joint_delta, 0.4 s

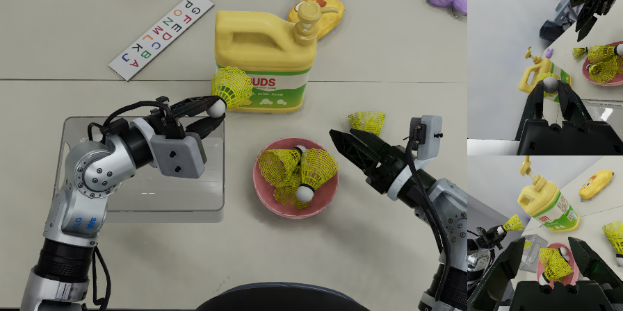R joints -38 -15 -26 7 30 63 46, 369 -107 137, 67 72 -17, 40 -54 -74, 68. L joints -33 34 -3 2 10 -14 -48, 365 77 195, 61 -76 -21, -57 -24 -79, 20. Camera 77 31 742, 38 3 -92, 8 -100 0

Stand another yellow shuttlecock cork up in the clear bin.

R540482560512375374415501 L397607501517429903308493
